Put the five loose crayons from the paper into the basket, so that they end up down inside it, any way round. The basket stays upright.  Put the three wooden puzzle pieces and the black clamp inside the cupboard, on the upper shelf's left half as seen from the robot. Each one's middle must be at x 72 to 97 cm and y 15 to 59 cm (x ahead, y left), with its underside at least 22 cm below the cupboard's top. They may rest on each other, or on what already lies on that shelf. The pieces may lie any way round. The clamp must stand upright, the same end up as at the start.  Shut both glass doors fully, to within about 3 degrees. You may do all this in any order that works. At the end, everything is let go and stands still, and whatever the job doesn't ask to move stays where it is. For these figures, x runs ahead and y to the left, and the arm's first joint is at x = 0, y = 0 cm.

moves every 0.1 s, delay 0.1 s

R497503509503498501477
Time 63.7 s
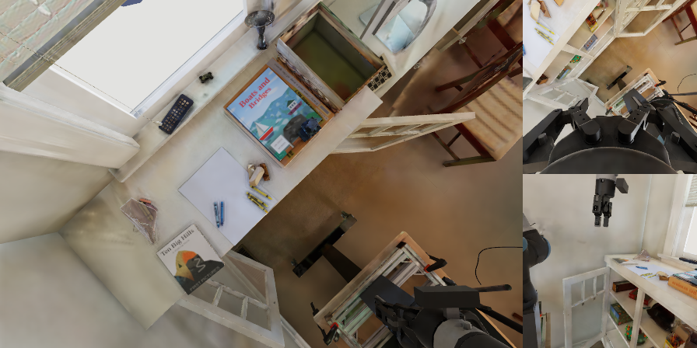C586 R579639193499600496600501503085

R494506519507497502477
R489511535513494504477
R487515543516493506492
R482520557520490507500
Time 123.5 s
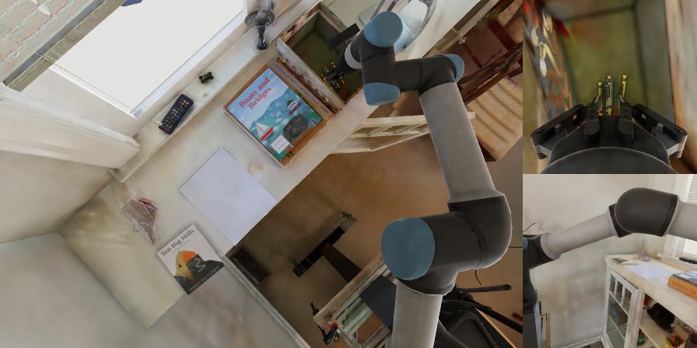C586 R564702354492599511582500557034

hold
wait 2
R501492499
R502484498
R504463496
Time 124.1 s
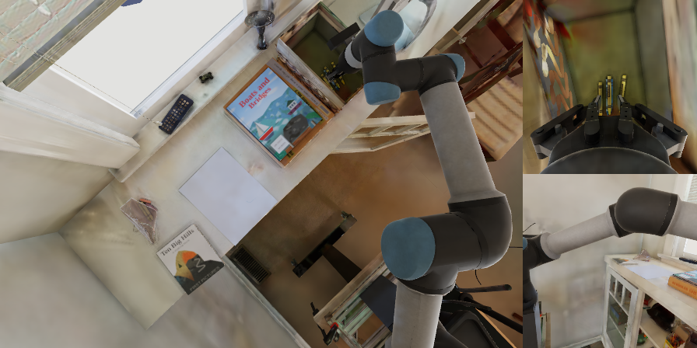C586 R564700354492599511582500557034

R506449495
R510435494
R513433494
R528446494500500500467
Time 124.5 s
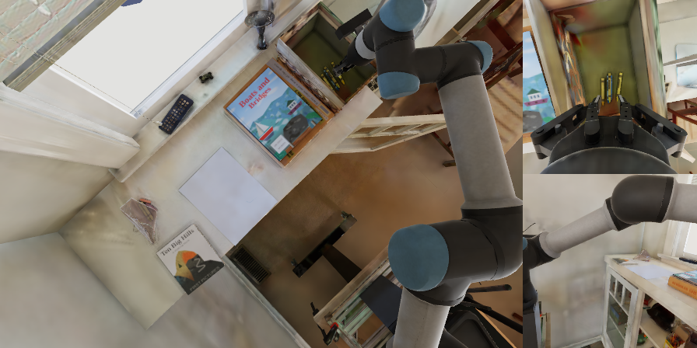C586 R566683352492599511582500557034

R541462494499500499467
R562482494498500499468
R573491493498501499483
R581500492498501499500
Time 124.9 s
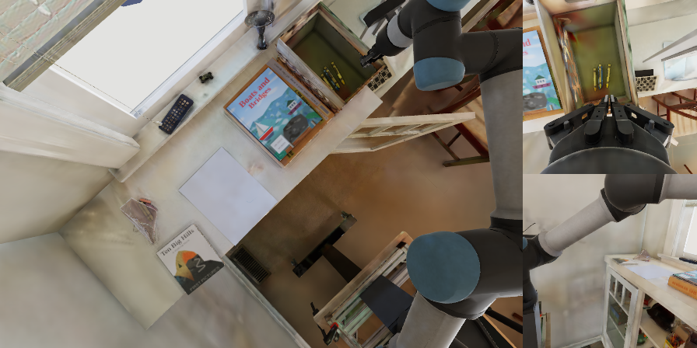C586 R582671349493599509582501557003

R581501493
R580510494498500498500
R579517494
R574530494498500498498
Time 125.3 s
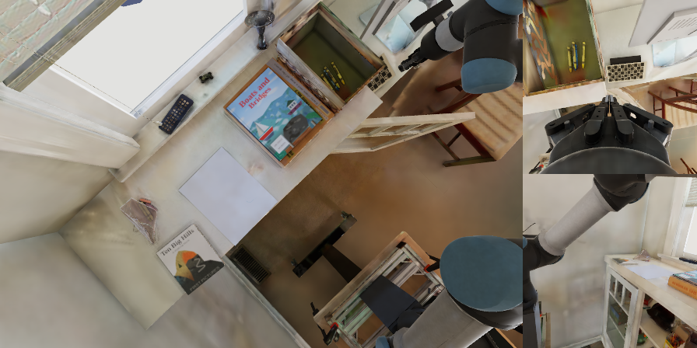C586 R611674347495600507583501556002

R571537495498500498498
R566545496498500498498
R564551497497500498498
R562556496497501498498
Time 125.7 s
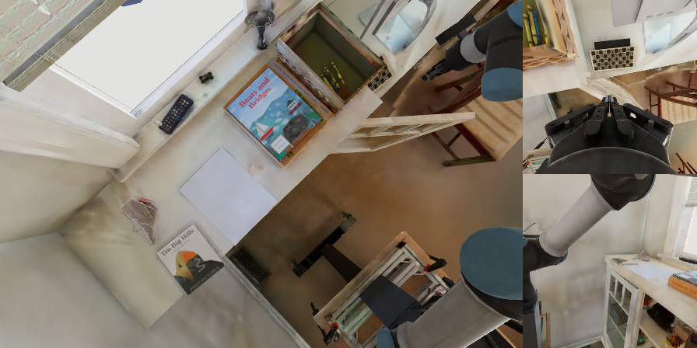C586 R635687346497600505583500556002

R562557497497501498498
R561559496
R561560496497500499498
R550567496
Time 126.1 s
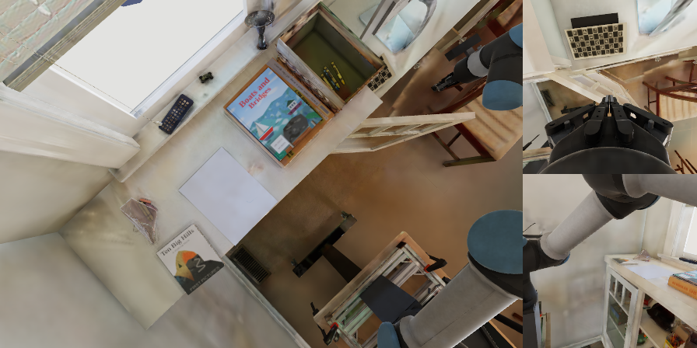C586 R657706345499600502583500555002

R540572497
R521572498
R511568498
R502551498
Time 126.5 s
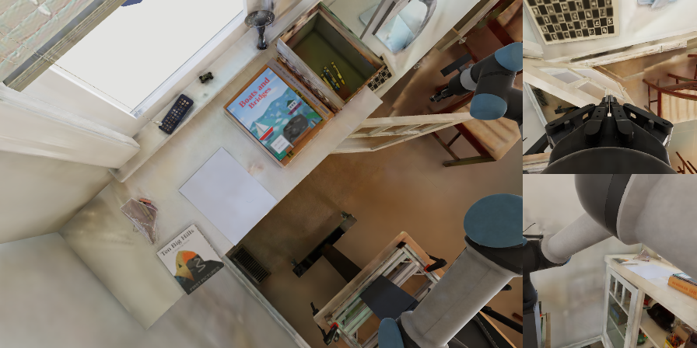C586 R669729345499600501583500555002

R502539497
R502519498
R502511498
R502504499
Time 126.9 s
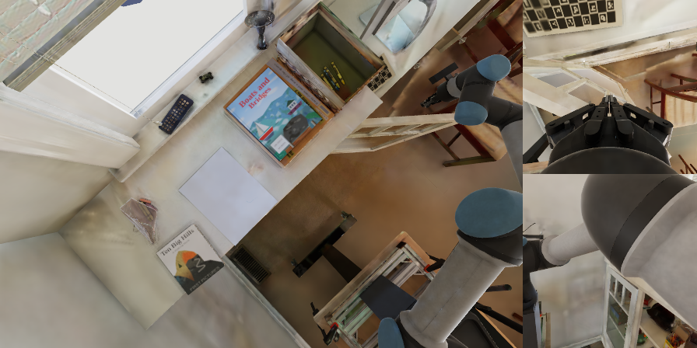C586 R669741345499600500583500555002

R502504499
R502504499
R501504498
R501503498
R501502499
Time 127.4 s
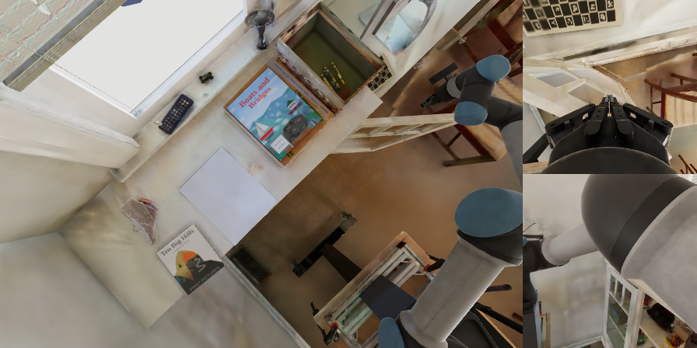C586 R670741344499600500583500555002

hold
hold
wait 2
R500500493
R501500486499500499498
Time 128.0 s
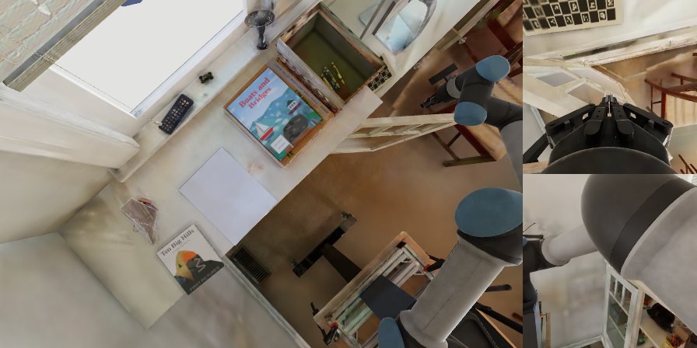C586 R670742344499600500583501555002

R502499479
R502496478500499499498
R502495476
R502494477
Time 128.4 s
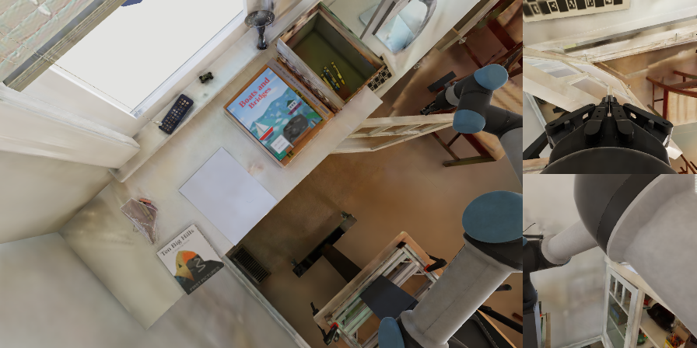C586 R670743336500600499583501556002

R502495472501498500498
R501495468
R498494458501497500498
R496494453501497500498
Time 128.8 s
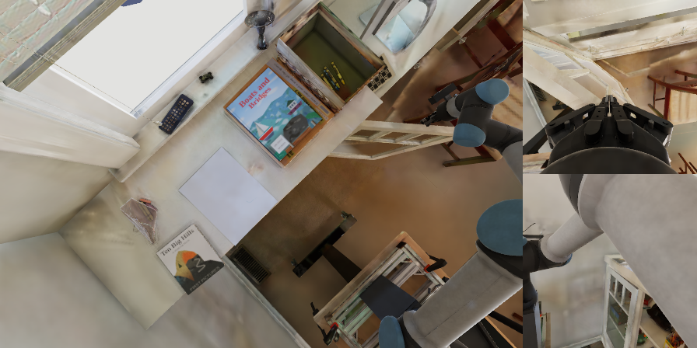C586 R670743325500600499582501558002

R490494443500495500498
R486495439500495500498
R479494435503494501498
R475495435505495503498
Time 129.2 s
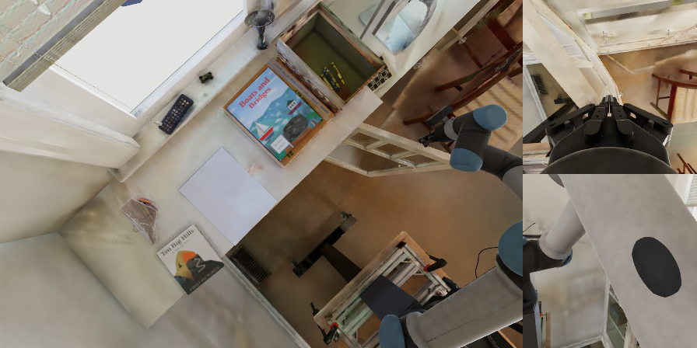C586 R666743304500600499578501562002

R467495438509495506498
R463495441510496508498
R456496445512496509498
R453496447511496510498
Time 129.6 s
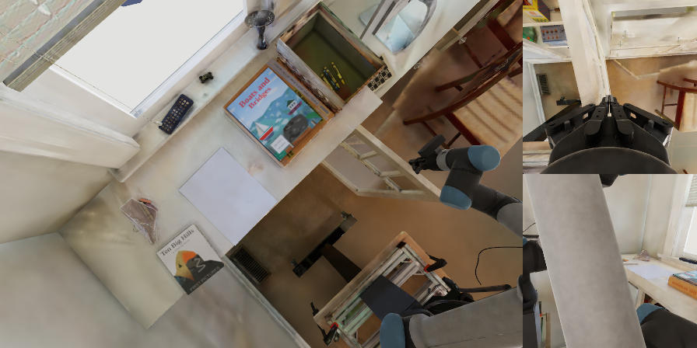C586 R654742281492599508574501567002

R447497452512498510498
R443496456512499510498
R438497463512500510498
R435497467511499510498
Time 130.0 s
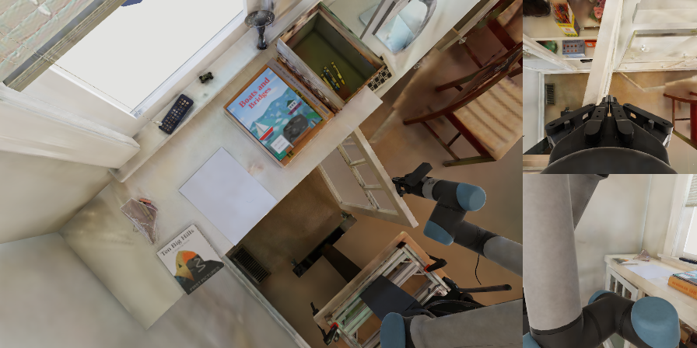C586 R635742263479595522573500569002

R432498473511500511498
R430499476511500511498
R427500484511500511498
R425500489511500510498
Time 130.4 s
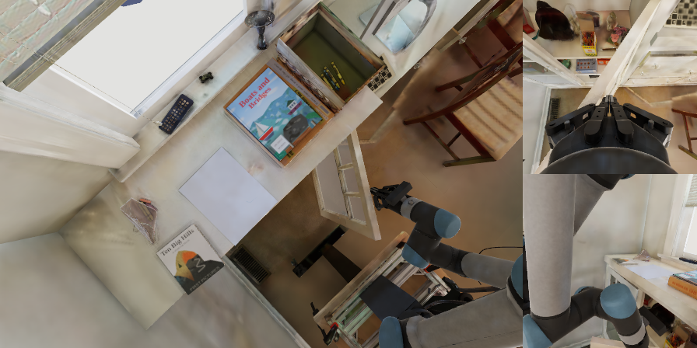C586 R611742254467587535573500569002

R424501498510500510498
R424501502510500511498
R427501510510499511498
R431500514510500510498
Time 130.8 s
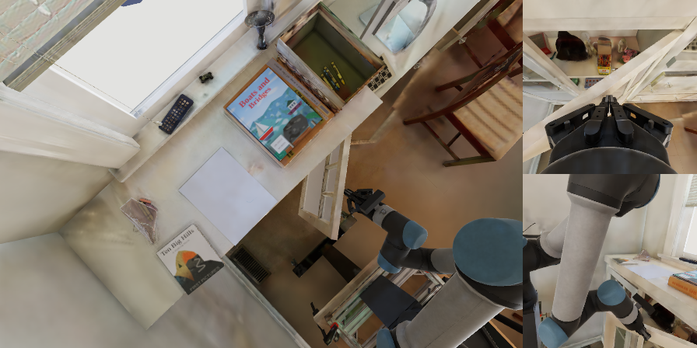C586 R585742253456577546573500569002

R440500519509500508498
R447500519508500508498
R457500520507499507498
R462500519506500506498
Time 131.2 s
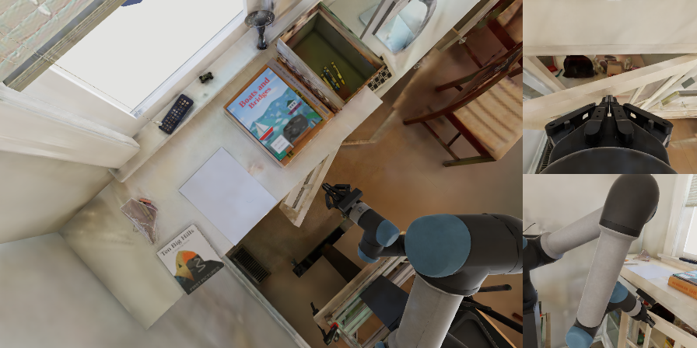C586 R564742259449566554573500569002

R469500518505500505498
R472500516504500504498
R478500515504500504498
R480499513503500503498
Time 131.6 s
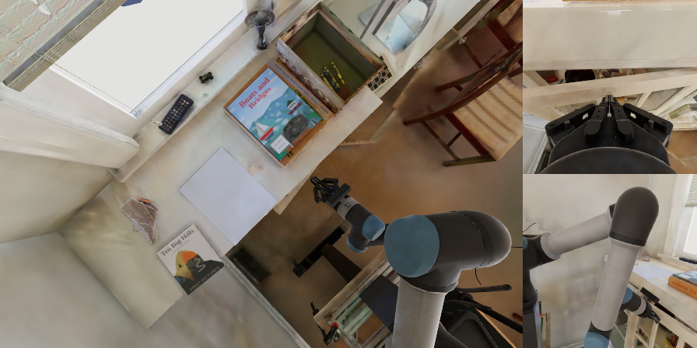C586 R553743266445560558573500569002

R484500512503500503498
R485499511502499502498
R488500509502500502498
R489499508502500502498
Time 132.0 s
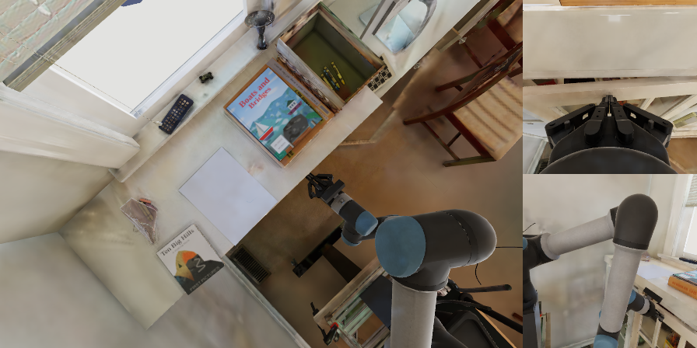C586 R548743270443556560573500569002

R493500504
R496500502
R498500500
R498499500
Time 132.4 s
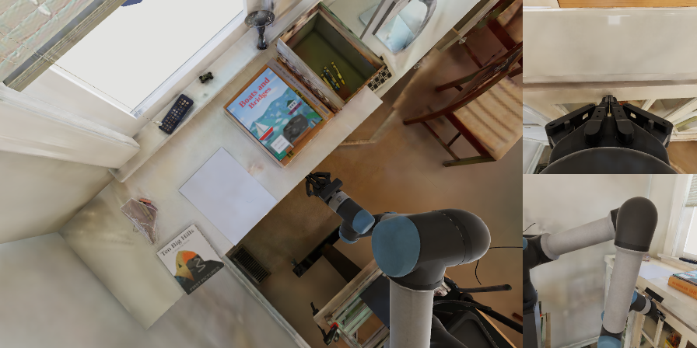C586 R546743272443554561573500568002

R498499500
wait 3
R505497494
R510495489
R521487478500500500540
R529480471500500500540
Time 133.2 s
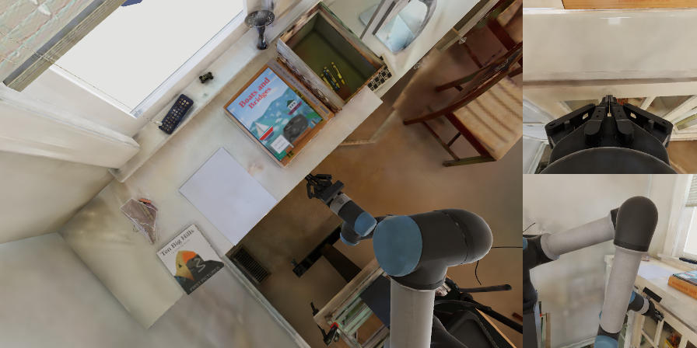C586 R548742269442554561573500569002

R534475465500500500540
R534474466501500500540
R527479474501500500540
R520484482501500500540
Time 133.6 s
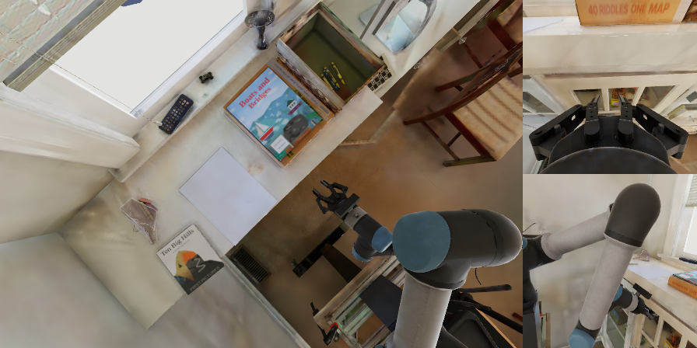C586 R559734257442555561573501569043

R510491492500500500536
R505495497501500500524
R501497501501500500512
R501498501
